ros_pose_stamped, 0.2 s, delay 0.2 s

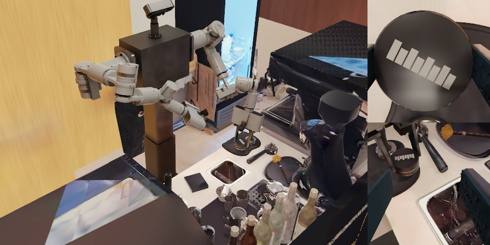R 394 37 232, 41 71 -57, 87 -50 0, 48. L 433 210 73, 4 -23 -97, -98 -18 1, 62. Base. Camera 1412 -1075 1282, -61 55 -56, 67 75 0
right_pose: {position: {x: 0.3940, y: 0.0367, z: 0.2319}, orientation: {x: -0.768, y: -0.443, z: -0.400, w: 0.230}}
right_gripper: {position: 0.0481}
left_pose: {position: {x: 0.4325, y: 0.2099, z: 0.0730}, orientation: {x: 0.762, y: -0.637, z: 0.089, w: 0.078}}
left_gripper: {position: 0.0618}
base: {forward: 0.0000, left: 0.0000, turn_left: 0.000}

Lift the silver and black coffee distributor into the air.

right_pose: {position: {x: 0.3937, y: 0.0368, z: 0.2319}, orientation: {x: -0.768, y: -0.444, z: -0.400, w: 0.231}}
right_gripper: {position: 0.0478}
left_pose: {position: {x: 0.4409, y: 0.1970, z: 0.0809}, orientation: {x: 0.775, y: -0.621, z: 0.088, w: 0.081}}
left_gripper: {position: 0.0206}
base: {forward: 0.0000, left: 0.0000, turn_left: 0.002}
